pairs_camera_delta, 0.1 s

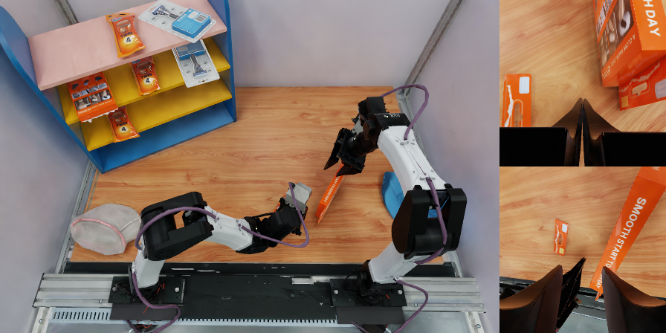R 243 2 937, -30 26 92, 87 47 15, 41. L 159 138 980, 61 -39 70, 79 43 -45, 0. Camera 965, -2 -51 -86

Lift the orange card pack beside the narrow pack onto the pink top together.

R: position x=+3 y=+10 z=-6 rotation rx=-3.5 ry=+4.7 rz=-0.1 grip=-1 | L: position x=+3 y=+10 z=-24 rotation rx=+5.4 ry=-2.4 rz=-2.5
